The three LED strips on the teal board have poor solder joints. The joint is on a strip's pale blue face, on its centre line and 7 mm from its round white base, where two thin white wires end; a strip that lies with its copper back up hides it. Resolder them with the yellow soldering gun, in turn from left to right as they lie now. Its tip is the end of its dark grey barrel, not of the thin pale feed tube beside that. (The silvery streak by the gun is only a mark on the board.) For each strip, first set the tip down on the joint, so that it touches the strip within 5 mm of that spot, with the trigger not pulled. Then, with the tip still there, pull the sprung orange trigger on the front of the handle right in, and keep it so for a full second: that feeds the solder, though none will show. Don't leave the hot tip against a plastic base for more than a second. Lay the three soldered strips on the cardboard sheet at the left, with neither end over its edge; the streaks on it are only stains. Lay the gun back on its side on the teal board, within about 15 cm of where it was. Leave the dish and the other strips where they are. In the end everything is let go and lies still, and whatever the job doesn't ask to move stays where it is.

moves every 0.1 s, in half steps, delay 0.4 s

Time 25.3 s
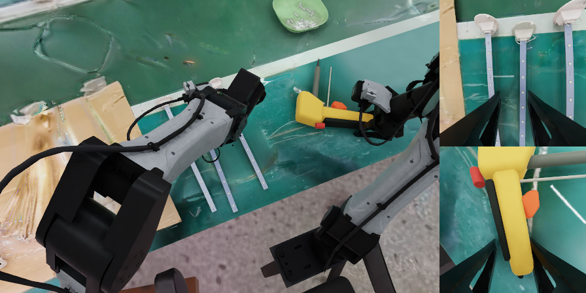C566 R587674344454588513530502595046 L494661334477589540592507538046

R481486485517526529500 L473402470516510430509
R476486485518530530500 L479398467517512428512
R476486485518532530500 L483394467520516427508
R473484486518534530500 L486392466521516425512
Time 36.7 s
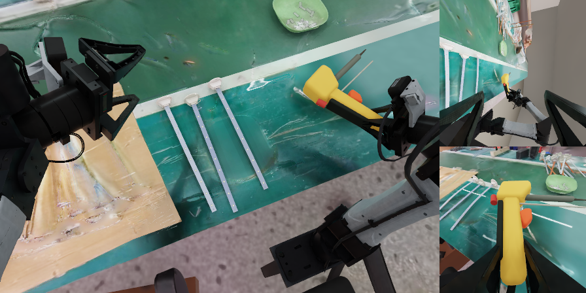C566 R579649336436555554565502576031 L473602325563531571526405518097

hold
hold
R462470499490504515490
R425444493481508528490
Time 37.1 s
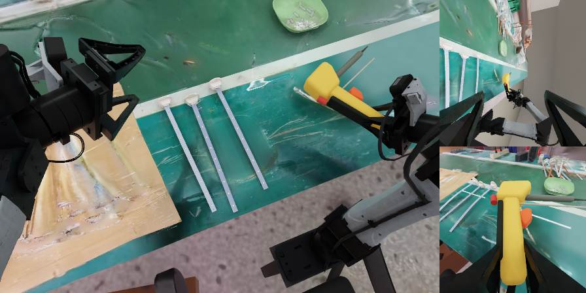C566 R579648336436554555565502576031 L473602325563531571526405518097

R396424491474510541490
R382424489468514549490
R379432487463516555490
R378432484457518557490
R378430484455518560490
R382430484452520563490
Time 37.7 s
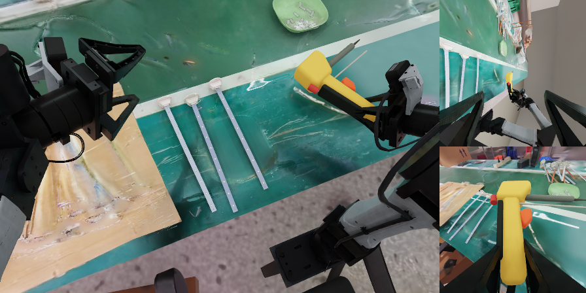C566 R567636335431550552566515573031 L473602325563531571526405518097

R384430485447520567490
R383432482439520570490
R385444479431518572490
R384456481424518573490
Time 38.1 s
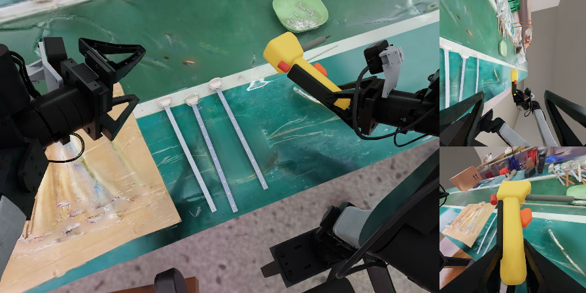C566 R547623334424541551565535568031 L473602325563531571526405518097

R385472483420520571490
R388486490417524570490
R397500499416530567490
R409512514416536562490
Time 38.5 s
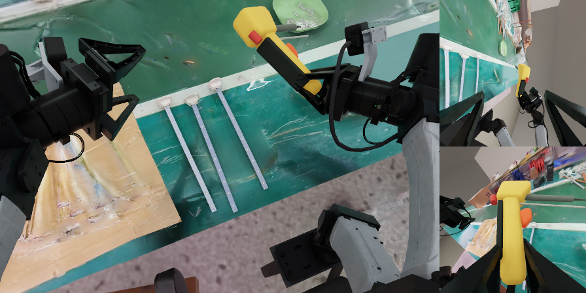C566 R530610332417526549554556563031 L473602325563531571526405518097

R428522530420542555490
R441526548430548547490
R445522555439552543490 L498516517498500499500
R443518554447552542490 L498534535496502495500
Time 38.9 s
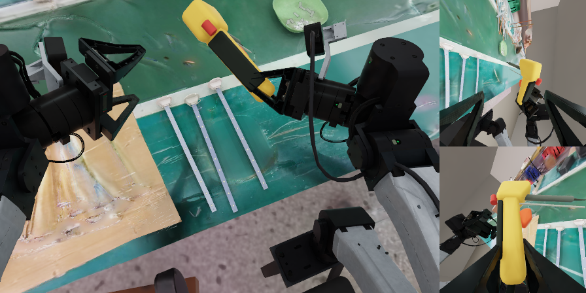C566 R508604323407511536529583547031 L473602325563531571526405518097

R448520557453552539490 L498552548492502494500
R455522560457552536490 L498568553487502491500
R470538568465550520490 L499556538488502489500
R480548569475546505490 L499546524488502489500
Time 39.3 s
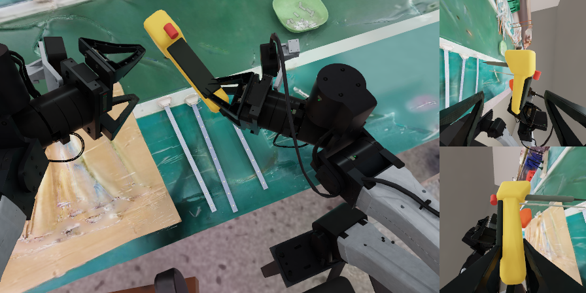C566 R493605321408504538511598518031 L472602327563530571526405516097

R493544566486540497490 L500536513488502492500
R496526556495534497490 L502534510490502493500
R500504547502530501490 L502534510492502494500
R501494541505526503490 L501534512492500494500
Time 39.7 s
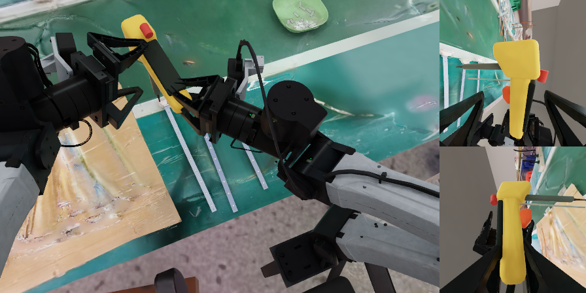C566 R482611324411504546503600497031 L472609334565530570523405519097

R502484539507526504490 L499538511490500493500
R502484539508524502490 L499540511490500493500
R502482539508524502490 L500540509490502493500
R500480538508524502490 L500540509488502494500
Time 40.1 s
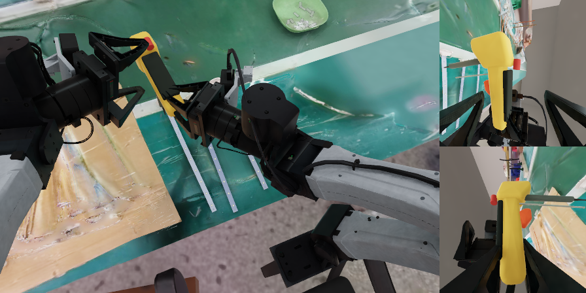C566 R480619328414512550508599490031 L472611336566530569522405520097

R503474538509524505490 L502534505489500494500
R504472536511524506490 L501526503491500495500
R507470535511524506490 L501522503493500496500
R507470535511522506490 L502522501495500497500
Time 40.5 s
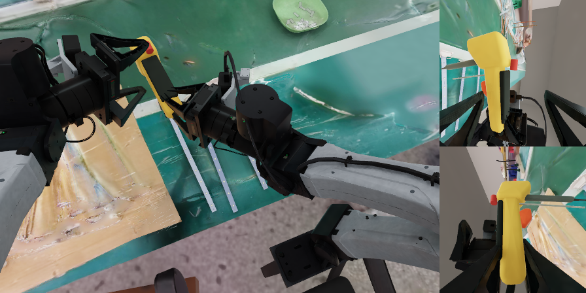C566 R479621328415515550510599488031 L472614337566530569520404522097

R507468535511522506490 L502522501495500497500
R507468535511522506490 L502522501493500496500
R507468535511522506490 L502522501493500496500
R507468535511522506490 L502522501493500496500
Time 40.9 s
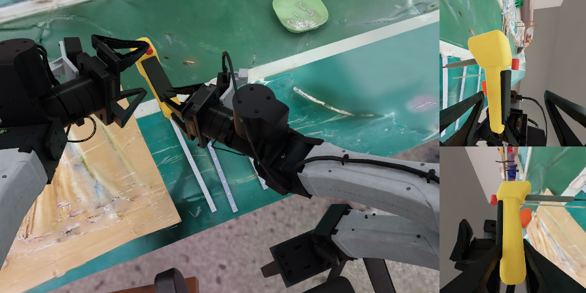C566 R479622328415516550511599487031 L472615337566530568520405523097

R508470533511522506490 L502522501495500497500
R509474531511522506490 L502522501495502497500
R509476530509520505490 L502522501493500496500
R509478527509520505490 L502522501493500496500
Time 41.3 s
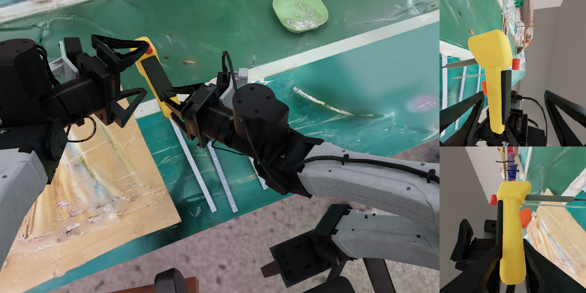C566 R479621329415515551510599488031 L472615337566530569519405523097

R509478527509518505490 L502522501493500496500
R509480527509518505490 L501522503494500499500
R509480527509518505490 L502522501494500499500
R510480525508518502490 L502520501
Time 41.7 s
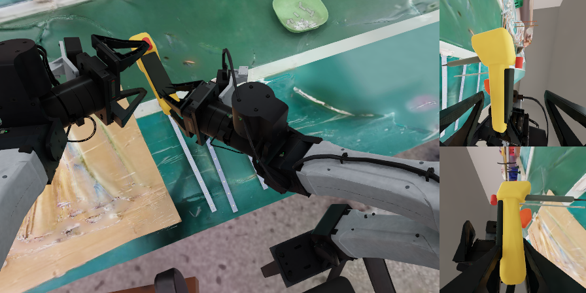C566 R478620329416514552510599488031 L472614337567529569519404523097

R511482526508518502490 L502518501
R511480526508518502490 L502518501
R510480525508518502490 L502518501
R510480525509518505490 L500516500
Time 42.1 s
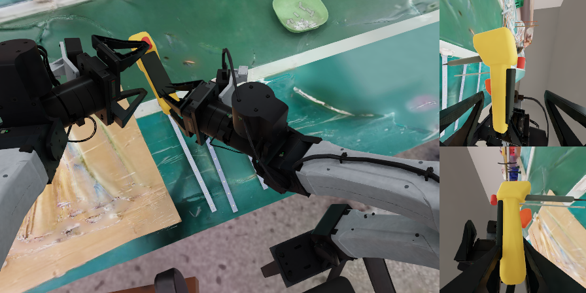C566 R478620330416514552509599489031 L472615338567530568519405523097

R510478525509518505490 L500510500
R511480526510518503490 L500504500
R511480526508518502490
R510480525508518502490
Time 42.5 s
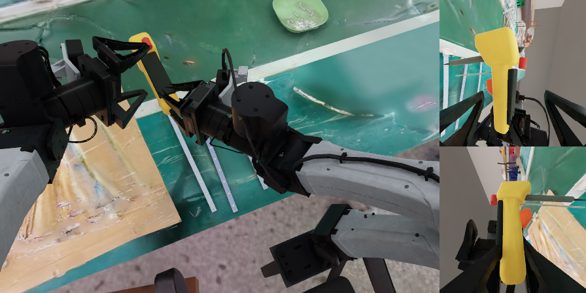C566 R478621330416514552509599488031 L472617338567531568519405525097

R510480525509518505490
R510478525509518505490
R511480526508518502490
R510480525508518502490
R510480525508518502490
R510480525509518505490
R510478525509518505490
R510480525508518502490
R511480526508518502490
R511480526510518503490
R510480525509518505490
R510480525509518505490
R511480526508518502490
R511482526508518502490
R510482525508518502490
R510480525508518502490
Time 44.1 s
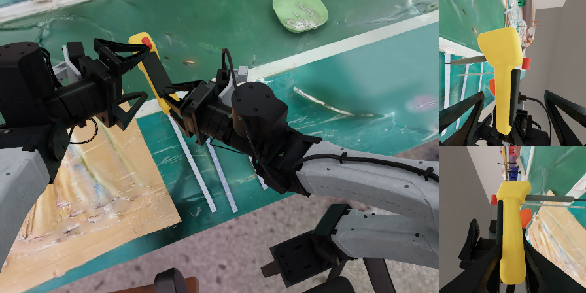C566 R478620330416514552509599489031 L472617338567531568518405525097

R511480526508518502490
R510480525509518505490
R510478525509518505490
R510480525507518504490
R511482526508518502490
R511480526508518502490
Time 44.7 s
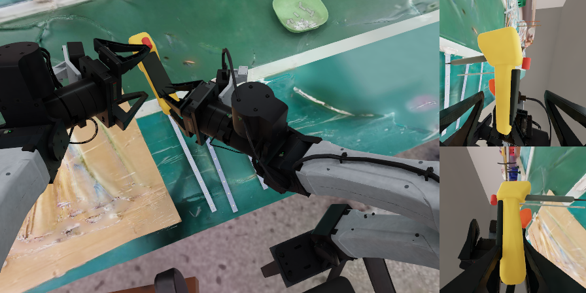C566 R478620330416514552509599488031 L472617338567531568518405525097

R510480525508518502490
R510480525508518502490
R510478525509518505490
R511478526509518505490
R510480525509518505490
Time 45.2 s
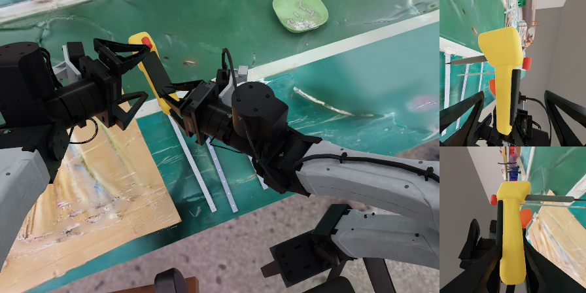C566 R478620330416514552509599488031 L472617338567531568518405525097

R510480525509518505490
R511480526508518502490
R511484526508518502490
R511482526508518502490
R510482525508518502490
R510482525508518502490
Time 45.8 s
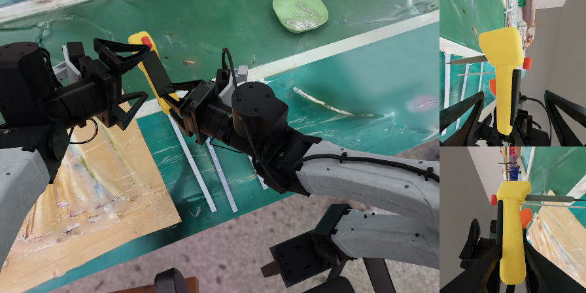C566 R478620330416514552509599489031 L472617338567531568518405525097

R511480526508518502490
R510480525508518502490
R510480525508518502490
R511480526509518505490
R511480526509518505490
R510480525508518502490
R510482525508518502490
R511480526509518505490
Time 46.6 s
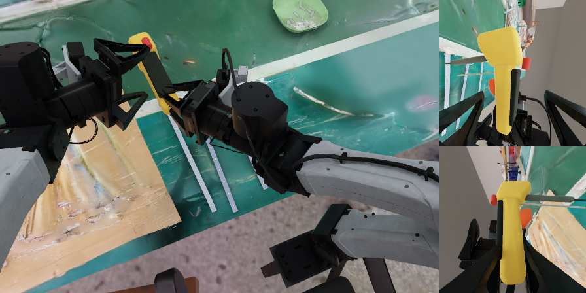C566 R478620330416514552509599489031 L472617338567531568518405525097

R511480526509518505490
R510482525508518502490
R510482525508518502490
R511482526508518502490
R511482526508518502490
R511482526508518502490
R510482525508518502490
R510482525508518502490
R510482525508518502490
R509484522508516502490
R509484522508516502490
R508484520508516502490
R508484520508516502490
R508484520508514502490
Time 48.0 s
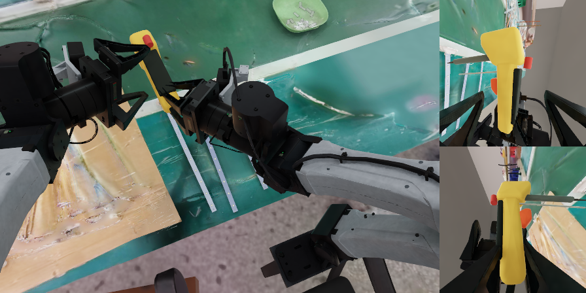C566 R479620330416514553509599489031 L472617338567531568518405525097

R508484520508514502490
R508484520508514502490
R508484520508514502490
R508484520508514502490
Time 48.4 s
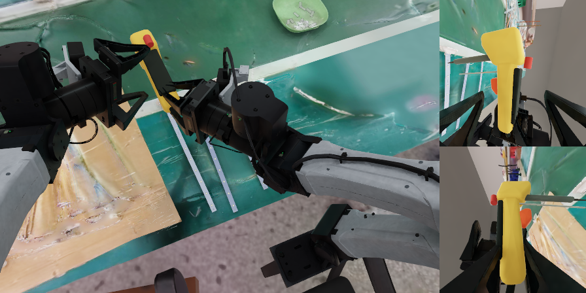C566 R479620330417514554509599489031 L472617338567531568518405525097

R508484520508514502490
R508488520505514503490
R506492514504510502490
R504498509500506500490
R503500506
R502500505
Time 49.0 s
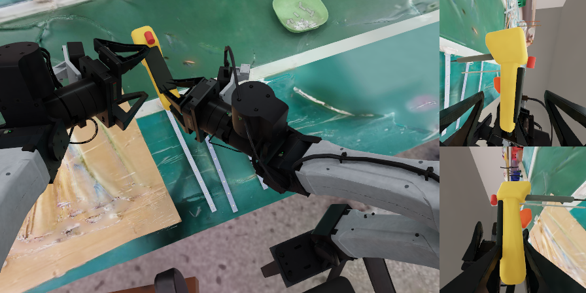C566 R479618332418511557507599491031 L472617338567531568518405525097

R503502504
R503502504
R503502504
R503502504
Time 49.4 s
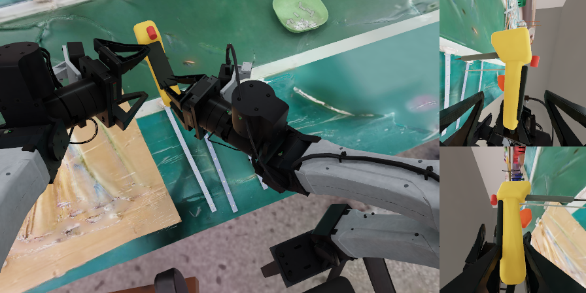C566 R479618332419511558507599491031 L472617338567531568518405525097

R503502504
R503502504
R503502504
R503502504
hold
R499506506 L505510512499500497500
R496508507499502497490 L510520521
R493512510 L511532526496500495500
R493508510499502497490 L515534528494500495500
R491506509 L516530526493498496500
R492504507499502497490 L515524523493498496500
R495504506 L510516523
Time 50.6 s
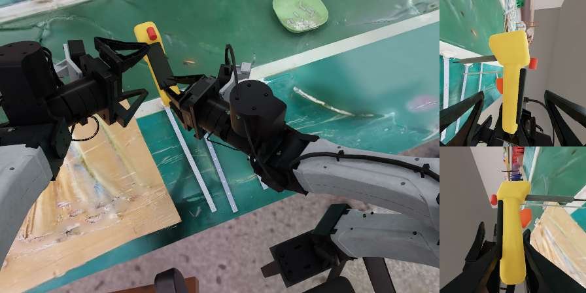C566 R479619333419512558508599490031 L472619341567530568518405524097

R495502504 L506504519
R496506503 L506500519
R496506503499500497490 L505496521503496499500
R496506503 L507500522
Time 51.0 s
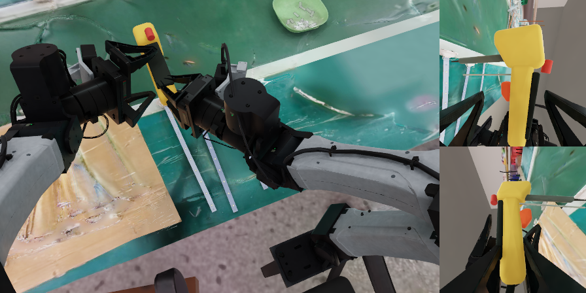C566 R477620334420513558509599490031 L474625343568531566516405528097

R496502503 L506502523499496497500
R496506503499500497490 L509502522
R496504503 L506496519
R497502501 L504486518
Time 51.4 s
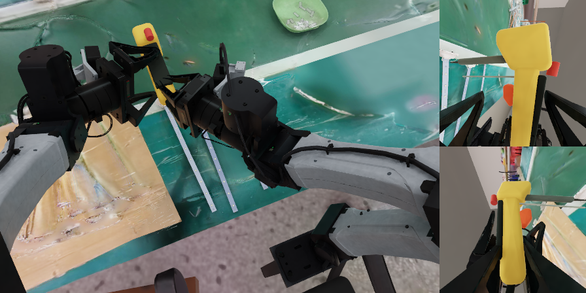C566 R477621335420514558510599489031 L474627345568530567515405528097

R499504502 L502482514
R500506500 L501480516
R500506500 L502482514
R500506500 L502480514505498503500
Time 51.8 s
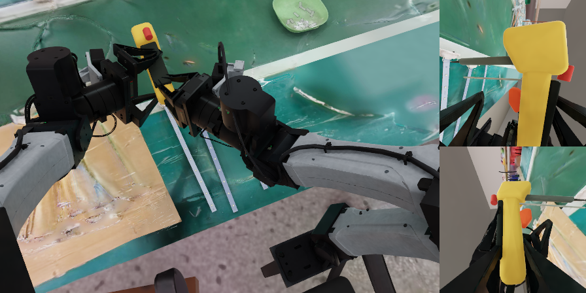C566 R476621335420514558510599489031 L475630346568531566513406531097

R500506500 L502482514
R500506500 L501480516505498503500
R500506500 L502480514505498503500
R500506500 L501480516505498503500
R500506500 L502480514505498503500
R500504500 L502480514505498503500
L502480514505498503500
L501480516505498503500
L502480514505498503500
L503484513
L502488510
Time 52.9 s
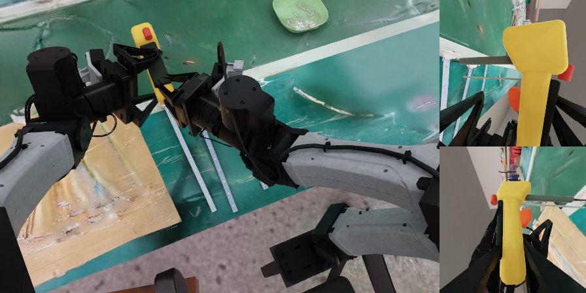C566 R476621335420515558511599489031 L475630346568531566513406531097

L502488510
L501488512
L502488510
R497506501498500499490 L503482515506498501500
